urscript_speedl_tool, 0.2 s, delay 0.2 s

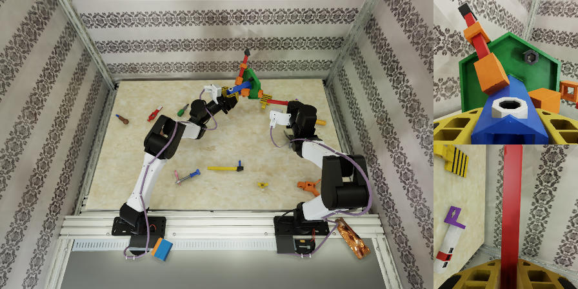R 291 781 613, 2 29 96, -6 -96 29, 12. L 53 797 700, 80 -24 55, 50 -24 -83, 38. Camera 966, -2 87 49, 100 2 0

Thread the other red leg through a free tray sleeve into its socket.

speedl(in_tool([0.000, 0.000, -0.002, 0.00, 0.00, 0.00]), a=5) # right
rq_move(255) # right
speedl(in_tool([-0.003, -0.001, -0.001, 0.02, 0.01, 0.01]), a=5) # left
rq_move(255) # left
